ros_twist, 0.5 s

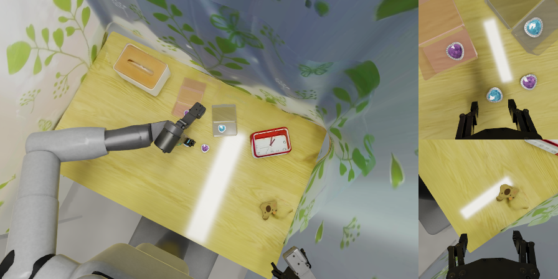R 207 -325 241, 22 38 -90, 86 -50 0, 72. L 428 126 69, 20 -4 -98, -19 -98 1, 49. Camera 308 -30 1096, 14 7 -99, 43 -90 0

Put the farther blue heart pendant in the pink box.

right_twist: {linear: {x: 0.000, y: 0.000, z: 0.000}, angular: {x: 0.00, y: 0.00, z: 0.00}}
right_gripper: {position: 0.072}
left_twist: {linear: {x: -0.012, y: -0.006, z: -0.023}, angular: {x: 0.00, y: -0.02, z: -0.07}}
left_gripper: {position: 0.049}
